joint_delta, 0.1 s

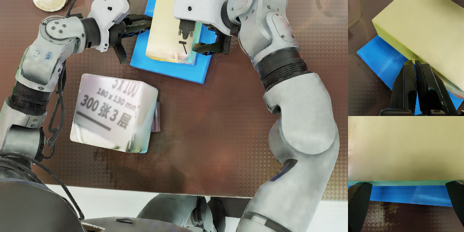R joints -78 -32 52 42 25 16 64, 366 -24 61, 9 68 -73, 99 -13 0, 76. L joints -62 43 -32 15 -28 46 -46, 374 72 62, 35 -64 -68, -86 -52 5, 3. Camera 149 -198 721, 8 30 -95, 7 -95 -30

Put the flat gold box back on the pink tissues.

R498510494495507494499499 L500493502490490500491501
